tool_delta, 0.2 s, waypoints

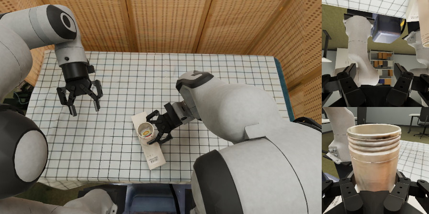R -55 723 154, -85 30 -43, -45 0 89, 63. L -253 564 203, 21 45 -87, 97 0 24, 68. Camera 863, 1 93 36, 100 -1 0

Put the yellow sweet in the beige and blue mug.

R499500500500499500522 L500500500500500500499
